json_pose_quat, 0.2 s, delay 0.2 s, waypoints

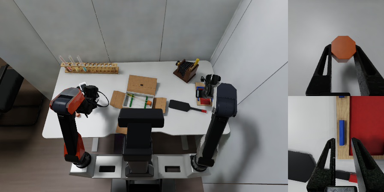R 398 -387 71, 43 -2 -90, -5 -100 0, 19. L 395 357 76, 70 43 -56, 50 -86 -4, 27. Camera -114 -35 986, 48 2 -88, 2 -100 -1
{"right": {"position": [0.398, -0.387, 0.071], "rotation": [0.003, 0.976, -0.024, 0.218], "gripper": 0.019}, "left": {"position": [0.395, 0.357, 0.076], "rotation": [0.138, -0.855, -0.222, -0.448], "gripper": 0.027}}

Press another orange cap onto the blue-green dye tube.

{"right": {"rotation": [0.002, 0.975, -0.029, 0.218], "gripper": 0.020}, "left": {"position": [0.491, 0.357, 0.150], "rotation": [0.112, -0.855, -0.188, -0.470], "gripper": 0.000}}
